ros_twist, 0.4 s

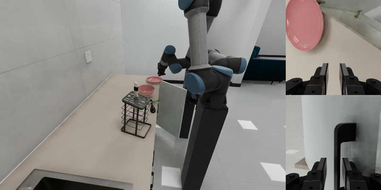R 77 -183 222, 96 -29 0, 29 96 0, 20. L 350 -28 546, 24 -54 -81, -38 72 -58, 15. Camera 328 1123 952, 13 -87 -48, -99 -14 0

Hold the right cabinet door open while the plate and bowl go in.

right_twist: {linear: {x: 0.000, y: 0.000, z: 0.001}, angular: {x: 0.00, y: 0.00, z: 0.00}}
right_gripper: {position: 0.020}
left_twist: {linear: {x: 0.023, y: -0.183, z: -0.168}, angular: {x: -0.03, y: -0.07, z: -0.17}}
left_gripper: {position: 0.015}
